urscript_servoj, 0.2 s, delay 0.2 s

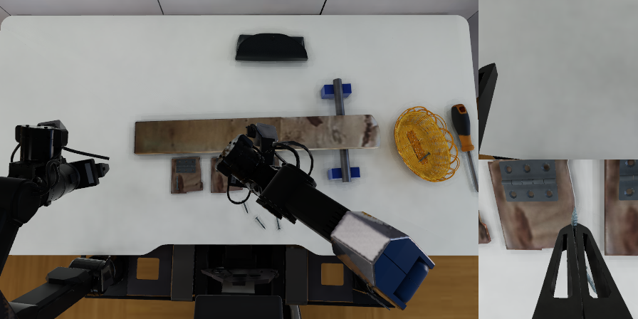R joints 54 115 -87 42 -2 59, 237 -11 71, 24 23 -94, -7 -97 -25, 4. L joints -5 84 -66 57 5 -16, 221 328 121, 25 5 -97, 21 -98 0, 94. Camera 151 2 840, 14 1 -99, 3 -100 0
servoj([0.9479, 2.0132, -1.5226, 0.7386, -0.0392, 1.0366]) # right
rq_move(245) # right
servoj([-0.0812, 1.4644, -1.1541, 0.9931, 0.0836, -0.2804]) # left
rq_move(8) # left

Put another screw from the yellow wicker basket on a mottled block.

servoj([1.0508, 2.1781, -1.7427, 0.7806, -0.0265, 1.0529]) # right
rq_move(255) # right
rq_move(7) # left
